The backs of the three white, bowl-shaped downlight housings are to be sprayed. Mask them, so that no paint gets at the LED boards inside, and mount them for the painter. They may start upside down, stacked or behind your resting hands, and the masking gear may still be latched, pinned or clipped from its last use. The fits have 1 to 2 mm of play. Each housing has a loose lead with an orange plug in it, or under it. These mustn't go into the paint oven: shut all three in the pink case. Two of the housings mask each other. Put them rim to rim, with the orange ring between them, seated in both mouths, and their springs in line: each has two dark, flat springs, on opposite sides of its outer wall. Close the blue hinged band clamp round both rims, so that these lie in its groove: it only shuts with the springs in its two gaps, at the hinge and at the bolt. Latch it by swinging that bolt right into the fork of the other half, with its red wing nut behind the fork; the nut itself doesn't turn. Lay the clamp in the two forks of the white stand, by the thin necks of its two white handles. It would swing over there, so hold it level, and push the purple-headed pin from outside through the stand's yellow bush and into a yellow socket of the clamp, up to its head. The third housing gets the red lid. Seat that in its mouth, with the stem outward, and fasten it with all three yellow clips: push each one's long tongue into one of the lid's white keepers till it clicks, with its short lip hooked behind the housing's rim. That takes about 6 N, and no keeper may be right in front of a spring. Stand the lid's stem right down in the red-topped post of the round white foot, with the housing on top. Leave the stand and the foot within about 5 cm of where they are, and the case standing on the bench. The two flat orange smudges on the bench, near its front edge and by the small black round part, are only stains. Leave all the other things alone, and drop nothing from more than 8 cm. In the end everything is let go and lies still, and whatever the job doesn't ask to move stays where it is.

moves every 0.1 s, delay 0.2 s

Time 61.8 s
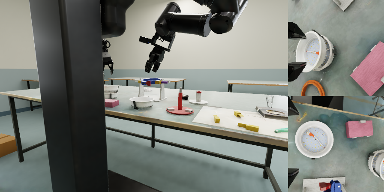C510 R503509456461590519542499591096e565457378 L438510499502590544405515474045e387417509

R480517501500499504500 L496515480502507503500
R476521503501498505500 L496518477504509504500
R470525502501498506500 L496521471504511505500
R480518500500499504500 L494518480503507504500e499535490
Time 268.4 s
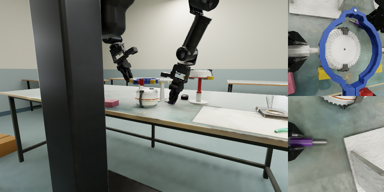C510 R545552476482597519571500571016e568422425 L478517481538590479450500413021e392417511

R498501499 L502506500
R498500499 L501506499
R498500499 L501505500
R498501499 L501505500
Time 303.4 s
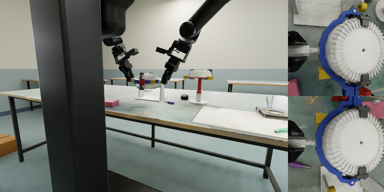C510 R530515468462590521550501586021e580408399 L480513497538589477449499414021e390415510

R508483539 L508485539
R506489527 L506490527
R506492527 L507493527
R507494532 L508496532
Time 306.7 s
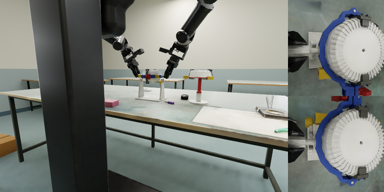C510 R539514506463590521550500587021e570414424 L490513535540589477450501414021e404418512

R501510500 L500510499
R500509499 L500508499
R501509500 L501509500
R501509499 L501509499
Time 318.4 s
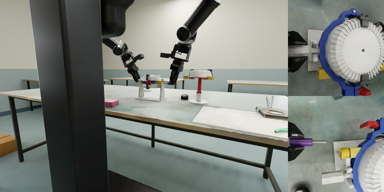C510 R545521482478597513555501584016e575409414 L490521535541589477450501413021e406423511

R501495510 L499503499
R501496509501498500490 L499503498
R501498508 L499503498
R501500507501498500490 L499503499
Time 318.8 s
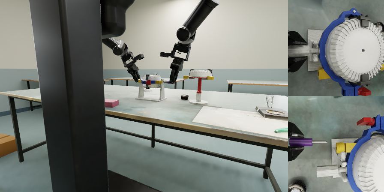C510 R546520485478597513553501585016e574409416 L490521535541589477450501413021e406423511

R500501506 L499503499
R500502506500498500490 L499503498
R500502505 L499503498
R500501504 L499503499
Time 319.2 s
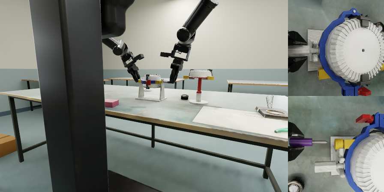C510 R546520487477597513551501586016e574409417 L490521535541589477450501413021e406423511

L499503499
L499503498
L499503498
L499503499
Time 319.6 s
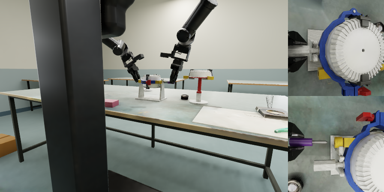C510 R546520488477597513550500587016e573410418 L490521535541589477450501413021e406423511

L499503499
L499503498
L499503498
L499503499
L499503499
L499503498
L499503498
L499503499
R498500501 L499503499
R496500502 L499503498
R494500504 L499503498
R492500505 L499503499
R490500505 L499503499
R490500505 L499503498
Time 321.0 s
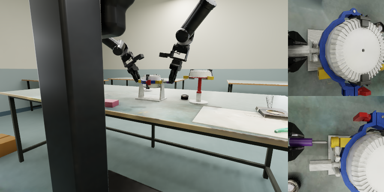C510 R544520489477597513550500587016e572410420 L490521535541589477450501413021e406423511

R490500506 L499503498
R489500507 L499503499
R493500504 L499503499
R494500503 L499503498
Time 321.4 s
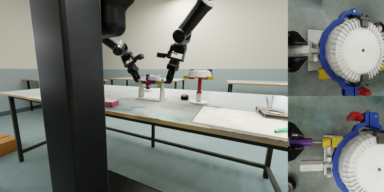C510 R540520492477597513550500587016e571410422 L490521535541589477450501413021e406423511

R494500503 L499503498
R493500504 L499503499
R496500503 L499503499
R497500502 L499503498
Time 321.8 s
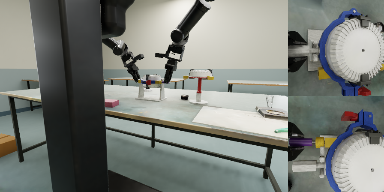C510 R537520493477597513550500587016e570411424 L490521535541589477450501413021e406423511

R496500502 L499503498
R495500503 L499503499
R495500503 L499503499
R495499502 L499503498
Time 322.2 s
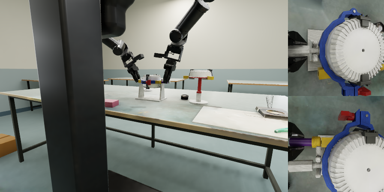C510 R537521493478597512550501586016e569411425 L490521535541589477450501413021e406423511

R495499503 L499503498
R495499503 L499503499
R495499503 L499503499
R495499503 L499503498
R495499503 L499503498
R495499503 L499503499
R495499503 L499503499
R495499503 L499503498
R495499503 L499503498
R495499503 L499503499
R495498503 L499503499
R495498503 L499503498
R495498503 L499503498
R495498503 L499504498
R495498503 L499503499
R495498503 L499503499
R495498503501499501514 L499503498500500501520
R495498503501499501510 L499503498500500501520
R495499502501499501508 L499503499500500501517
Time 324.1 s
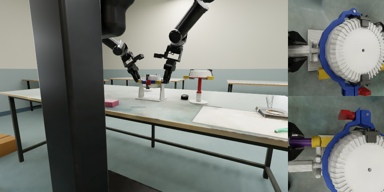C510 R537521494478597512551501586017e569411426 L490521535541589477450501413022e406423511

L498503500500500500505
L498503500
L498503500
L497503501
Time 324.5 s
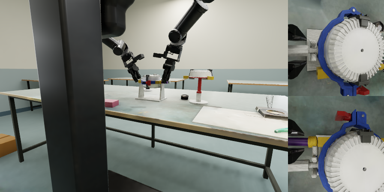C510 R535520494477596513550500587024e568411426 L491521535541588477449501414039e406423511

R502495499 L495499502
R503490498 L494495502
R506475498 L490485505
R508465497 L487477507
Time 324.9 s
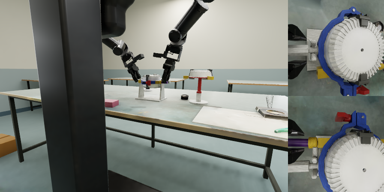C510 R536518493477596512550501587024e570408424 L490520535541588477449501414039e404422511

R509456499 L487473508498499496500
R508452499 L489473507496499492500
R505461501 L490477506494499489500
R503473502 L493478504493499486500
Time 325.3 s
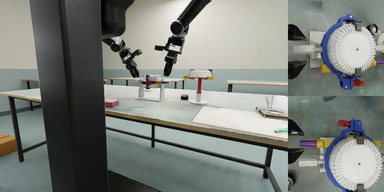C510 R538502492477596512550501587024e572401420 L486509537547584473449501414039e398419511

R501488500 L493486503494499489500
R501495501 L493494503496499494500
L497495501497500495500
L497496502497499496500
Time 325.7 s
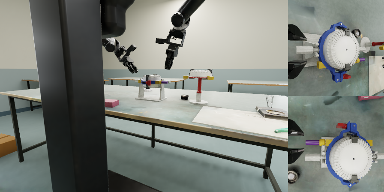C510 R539498492477596513550500587024e572397418 L484502538559574467449502414039e392420510

L496498502497499497500
L497499501498499498500
L496499501498499498500
L497497501498499497500
